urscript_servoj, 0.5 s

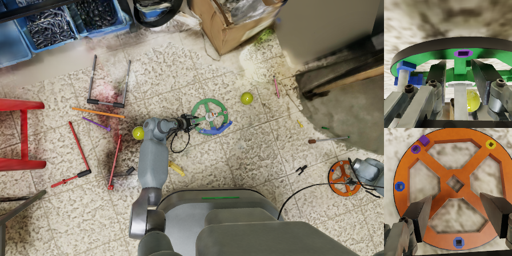R joints -36 15 -67 71 -161 34 22, 83 -711 60, -25 -44 -86, -87 50 0, 57. L joints 60 -78 -23 -62 -149 9 -60, 380 70 11, 17 -68 -71, 97 24 0, 28. Camera 293 200 1105, 5 -9 -100, -1 -100 9
servoj([-0.6244, 0.2605, -1.1776, 1.2308, -2.8082, 0.5853, 0.3896]) # right
rq_move(111) # right
servoj([1.0488, -1.3698, -0.3995, -1.0760, -2.6009, 0.1658, -1.0423]) # left
rq_move(185) # left

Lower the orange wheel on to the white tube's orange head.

servoj([-0.5323, 0.2807, -1.3179, 1.2058, -2.7410, 0.5614, 0.3475]) # right
rq_move(110) # right
